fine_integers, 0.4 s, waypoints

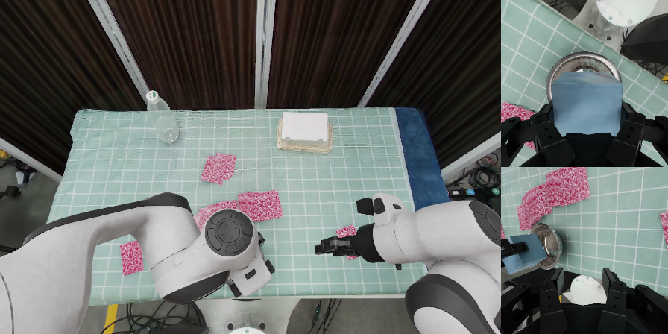R 334 -157 175, -6 50 -86, 9 -86 -51, 47. L 298 54 127, 1 0 -100, -64 77 0, 67. Camera 214 13 892, 39 5 -92, 12 -99 0
33412,-15706,17451,-26087,-1346,419,4682,29784,5443,12712,-10640,29493,18,6722

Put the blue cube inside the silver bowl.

33369,-15682,17479,-26087,-1357,454,4699,30426,5116,10512,-10492,29559,-84,4203
